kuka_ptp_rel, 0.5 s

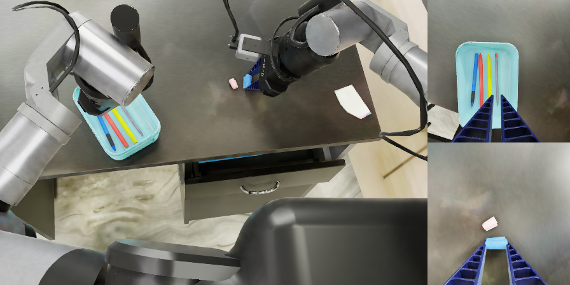R joints -67 -13 50 -43 -70 57 -140, 482 56 319, 13 49 -86, 99 -16 6, 32. L joints -24 58 -18 -112 47 87 18, 396 320 400, 33 8 -94, 56 -82 12, 13. Camera 4 199 1160, 37 -7 -93, -2 -100 6

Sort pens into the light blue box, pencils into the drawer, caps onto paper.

R: PTP_REL {A1 0.15, A2 -8.44, A3 1.70, A4 -15.70, A5 2.27, A6 7.92, A7 10.05}
R: GRIP(0.0)
L: GRIP(13.9)
